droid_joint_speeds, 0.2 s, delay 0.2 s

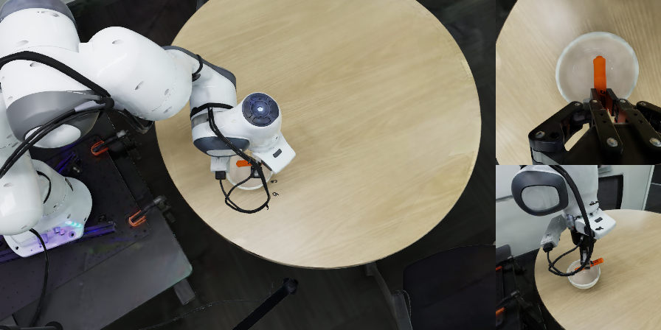R joints -8 20 -9 -139 10 159 7, 466 -149 101, 0 2 -100, 56 83 2, 17. Camera 249 -463 1316, 15 25 -96, 85 -52 0

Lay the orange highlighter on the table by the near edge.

[-0.01, 0.00, 0.01, -0.01, 0.00, 0.01, 0.00, 1.00]
